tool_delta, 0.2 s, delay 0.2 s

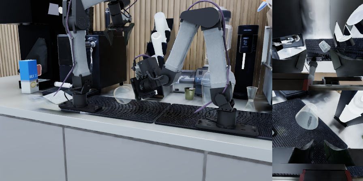R 19 247 1047, -34 31 89, 89 -19 40, 36. L -90 1 1246, 18 88 44, 91 2 -41, 87. Camera 306, 0 21 98, 100 0 0

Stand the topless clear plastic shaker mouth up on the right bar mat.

R514494514500505502499
